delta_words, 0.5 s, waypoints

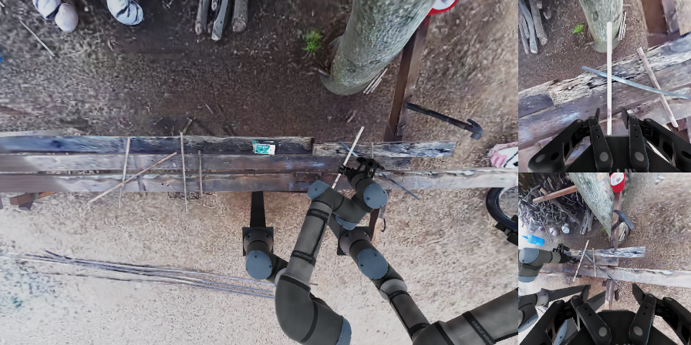R 828 747 -326, -38 87 31, 93 36 12, 88. L 415 1080 -215, 4 99 12, 94 0 -33, 47. Camera 1147, 1 98 -21, 100 -1 0

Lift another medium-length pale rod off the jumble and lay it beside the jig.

R right 0 tipaway 0 L left 1 down 44 near 2 tipaway 0 close 1
